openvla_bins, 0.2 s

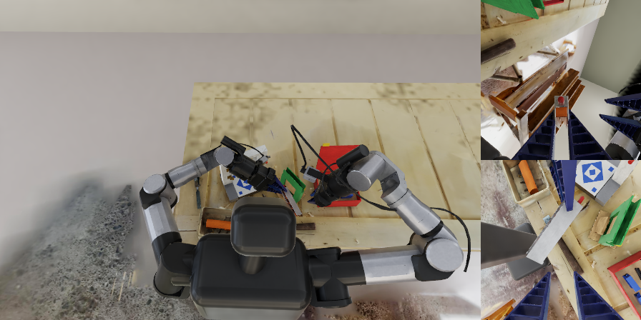R 257 139 998, -41 37 83, 46 -71 54, 29. L 171 122 1073, 86 46 21, 47 -57 -68, 15. Camera 1269, -2 -51 -86

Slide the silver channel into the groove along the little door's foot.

131 117 127 141 150 111 75 130 126 131 80 83 116 0
